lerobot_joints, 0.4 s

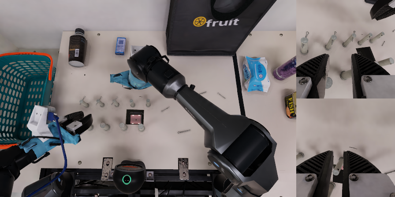R joints 41 115 -99 3 66 40, 332 32 100, 14 19 -97, 5 -98 -19, 15. L joints 25 51 -14 -66 54 75, 217 196 110, 62 -51 -59, -31 -85 42, 32. Camera 107 -24 691, 29 1 -96, 1 -100 -1
{"right_j1.pos": 41.2, "right_j2.pos": 115.0, "right_j3.pos": -99.2, "right_j4.pos": 2.8, "right_j5.pos": 65.6, "right_j6.pos": 40.1, "right_grip.pos": 16, "left_j1.pos": 25.5, "left_j2.pos": 50.8, "left_j3.pos": -14.4, "left_j4.pos": -66.1, "left_j5.pos": 54.1, "left_j6.pos": 75.5, "left_grip.pos": 34}

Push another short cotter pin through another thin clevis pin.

{"right_j1.pos": 39.3, "right_j2.pos": 111.8, "right_j3.pos": -94.8, "right_j4.pos": 2.3, "right_j5.pos": 65.8, "right_j6.pos": 17.7, "right_grip.pos": 17, "left_j1.pos": 25.8, "left_j2.pos": 50.2, "left_j3.pos": -14.3, "left_j4.pos": -66.5, "left_j5.pos": 54.1, "left_j6.pos": 75.9, "left_grip.pos": 35}
